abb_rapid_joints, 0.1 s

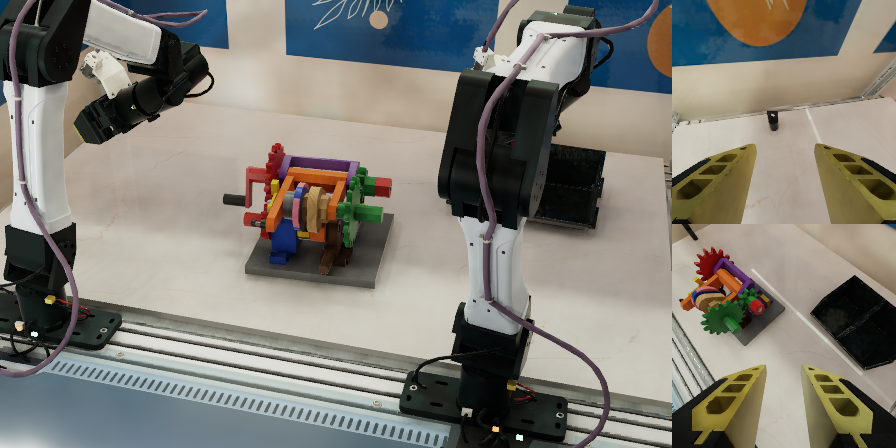R joints -10 69 68 -64 -35 -50, 270 -254 230, 44 50 -75, 75 -67 -1, 33. L joints -9 102 70 -51 -61 -84, 346 398 151, 18 86 -48, 98 -19 5, 56. Camera -816 -344 756, 82 23 -52, 27 -96 0
T_ROB_R: MoveAbsJ [-10.3,69.0,68.5,-64.1,-34.6,-49.8], vmax, fine, tool0;
T_ROB_R: g_MoveTo 33.3;
T_ROB_L: MoveAbsJ [-8.9,101.7,70.0,-51.4,-61.1,-84.2], vmax, fine, tool0;
T_ROB_L: g_MoveTo 55.5;

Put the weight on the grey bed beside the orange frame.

T_ROB_R: g_MoveTo 33.9;
T_ROB_L: MoveAbsJ [-2.8,105.9,66.7,-44.1,-58.6,-82.1], vmax, fine, tool0;
T_ROB_L: g_MoveTo 55.8;
